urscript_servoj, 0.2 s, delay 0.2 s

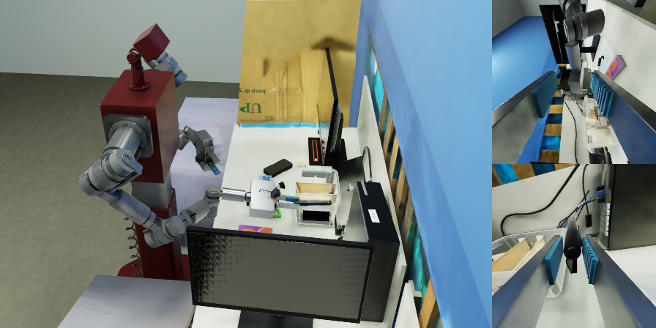R joints 128 -103 3 53 -49 -66 -65, 529 -30 148, 98 9 -15, 7 -99 -16, 23. L joints -40 -69 116 -122 58 -31 44, 223 122 181, 52 -85 0, 0 0 -100, 42. Camera 503 -1498 1314, -9 82 -56, 99 10 0
servoj([2.2330, -1.7971, 0.0470, 0.9190, -0.8479, -1.1468, -1.1421]) # right
rq_move(174) # right
servoj([-0.6986, -1.2046, 2.0283, -2.1241, 1.0190, -0.5404, 0.7661]) # left
rq_move(110) # left

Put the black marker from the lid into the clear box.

servoj([2.4278, -1.8661, -0.1289, 0.7561, -0.6082, -0.9141, -1.0485]) # right
rq_move(255) # right
rq_move(111) # left
